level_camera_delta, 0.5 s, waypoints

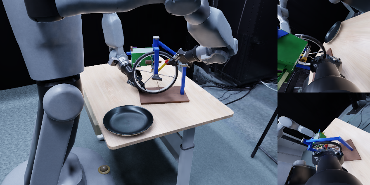R 137 435 1041, -58 50 64, 69 71 8, 9. L 21 582 1055, 50 28 -82, -54 84 -4, 14. Camera 628, 0 49 87, 100 1 0

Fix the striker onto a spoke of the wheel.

R499499500500499500511 L501500500500500500513
